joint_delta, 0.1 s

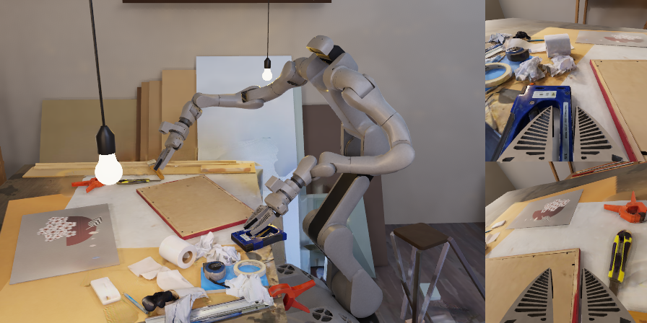R joints -27 -52 -13 -78 53 -52 28, 658 -321 100, 61 47 -64, 30 -88 -36, 53. L joints 87 40 14 -135 -47 19 50, 428 262 30, 81 16 -57, 19 -98 0, 38. Camera 982 1685 855, -32 -88 -34, -94 34 0

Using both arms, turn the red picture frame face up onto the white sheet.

R500500500500500500500501 L507506480465475527518503
